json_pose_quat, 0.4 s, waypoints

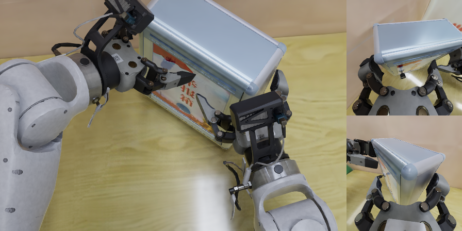R 508 -106 242, 96 28 -3, 28 -96 0, 121. L 562 0 257, 51 -75 -42, -79 -60 11, 121. Camera 190 2 1023, 32 -1 -95, -3 -100 0
{"right": {"position": [0.508, -0.106, 0.242], "rotation": [0.098, -0.709, -0.102, -0.691], "gripper": 0.121}, "left": {"position": [0.562, 0.000, 0.257], "rotation": [0.279, 0.767, -0.348, 0.461], "gripper": 0.121}}

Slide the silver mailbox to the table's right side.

{"right": {"position": [0.469, -0.130, 0.251], "rotation": [0.071, -0.704, -0.068, -0.704]}, "left": {"position": [0.537, -0.062, 0.260], "rotation": [0.325, 0.724, -0.426, 0.435]}}
